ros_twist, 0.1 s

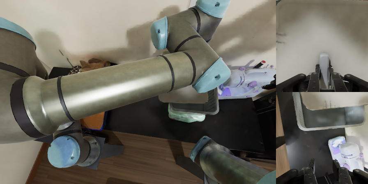R 299 -359 430, 21 -2 -98, 97 -13 21, 38. L 418 -108 332, 0 -1 -100, -10 100 -1, 18. Camera 70 10 835, 40 14 -91, 16 -98 -8

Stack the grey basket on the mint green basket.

right_twist: {linear: {x: 0.000, y: 0.000, z: 0.000}, angular: {x: 0.00, y: 0.00, z: 0.00}}
right_gripper: {position: 0.038}
left_twist: {linear: {x: -0.054, y: -0.127, z: -0.041}, angular: {x: 0.02, y: 0.00, z: -0.12}}
left_gripper: {position: 0.000}
